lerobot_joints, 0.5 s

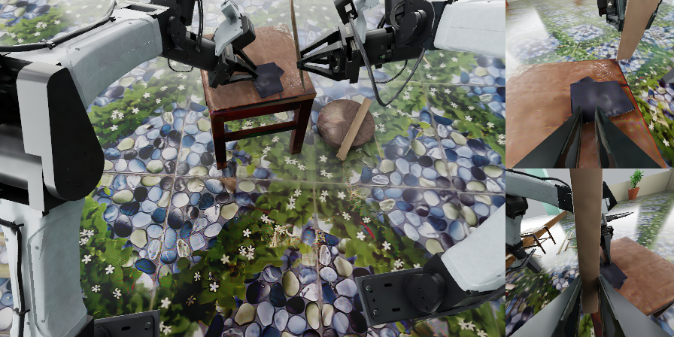R joints -1 112 79 -27 -74 -49, 421 -135 333, 16 96 -24, 96 -20 -17, 24. L joints -22 139 118 -36 53 51, 474 -44 264, 0 -86 -51, -100 -1 0, 20. Camera 67 18 677, 40 -7 -92, -14 -99 2
{"right_j1.pos": -0.7, "right_j2.pos": 111.6, "right_j3.pos": 79.1, "right_j4.pos": -26.9, "right_j5.pos": -73.6, "right_j6.pos": -48.5, "right_grip.pos": 24, "left_j1.pos": -21.5, "left_j2.pos": 139.4, "left_j3.pos": 117.6, "left_j4.pos": -35.8, "left_j5.pos": 53.1, "left_j6.pos": 51.3, "left_grip.pos": 20}

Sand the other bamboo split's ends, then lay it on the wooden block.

{"right_j1.pos": 3.2, "right_j2.pos": 119.4, "right_j3.pos": 87.1, "right_j4.pos": -22.7, "right_j5.pos": -82.2, "right_j6.pos": -51.6, "right_grip.pos": 0, "left_j1.pos": -21.6, "left_j2.pos": 140.8, "left_j3.pos": 117.4, "left_j4.pos": -37.6, "left_j5.pos": 51.3, "left_j6.pos": 51.0, "left_grip.pos": 20}
